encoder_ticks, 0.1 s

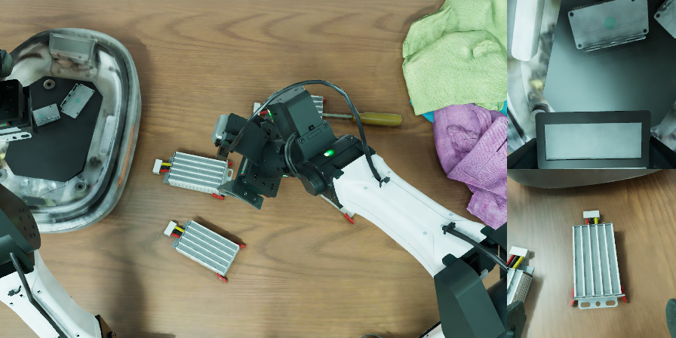R joints 35 99 63 -17 -27 -30, 314 56 126, 19 69 -70, 96 -28 0, 89. L joints 23 120 116 -89 1 15, 357 409 164, -3 -3 -100, 18 -98 2, 64. Camera 30 27 906, 33 -1 -94, 0 -100 1
2445,3170,2770,1849,1737,1704,89,2313,3413,3373,1031,2064,2222,64

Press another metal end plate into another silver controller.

2446,3075,2674,1968,1675,1800,90,2309,3390,3355,1009,2114,2311,59
